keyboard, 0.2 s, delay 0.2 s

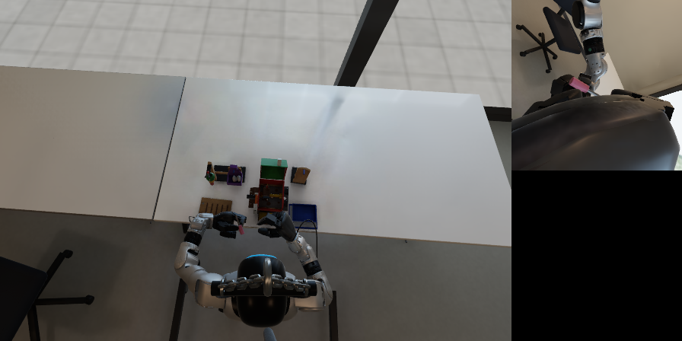R 17 934 189, -99 13 -5, -14 -89 44, 32, tips -30 62 135, -29 98 127, -56 38 53. L -58 979 192, 62 -70 -35, 76 45 46, 12, tips 28 73 126, 28 92 123, 58 42 50. Camera 1137, 0 92 40, 100 0 0

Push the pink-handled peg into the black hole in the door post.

R> x4 L> d14 r6 k9 q3 l10 x12
